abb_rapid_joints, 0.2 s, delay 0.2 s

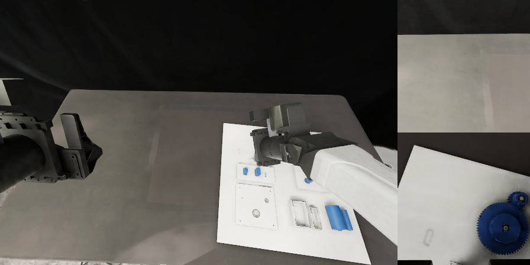R joints 10 109 75 -27 0 0, 418 -178 38, 49 8 -87, 17 -99 1, 10. L joints -1 72 73 -40 1 0, 344 243 236, 78 -3 -62, -3 -100 1, 74. Camera 212 8 533, 52 1 -85, 1 -100 0
T_ROB_R: MoveAbsJ [9.8,108.8,75.1,-26.8,0.3,-0.1], vmax, fine, tool0;
T_ROB_R: g_MoveTo 10.2;
T_ROB_L: MoveAbsJ [-1.1,71.6,72.8,-39.6,0.8,0.3], vmax, fine, tool0;
T_ROB_L: g_MoveTo 74.0;

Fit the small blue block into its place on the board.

T_ROB_R: MoveAbsJ [10.7,107.3,74.4,-25.9,0.4,-0.1], vmax, fine, tool0;
T_ROB_R: g_MoveTo 0.0;
